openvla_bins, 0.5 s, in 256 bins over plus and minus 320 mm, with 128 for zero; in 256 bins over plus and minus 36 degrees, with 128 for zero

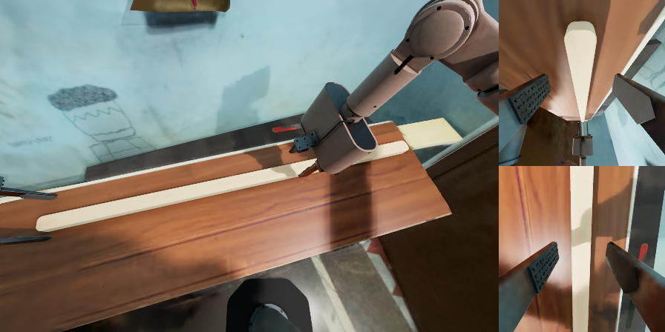R 128 -11 507, -27 44 86, -25 -89 38, 62. L -437 109 428, 48 24 85, -23 -89 38, 82. Camera 524, 2 -50 -87

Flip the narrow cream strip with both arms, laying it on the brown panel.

128 128 128 128 128 128 192 128 128 128 129 129 128 241
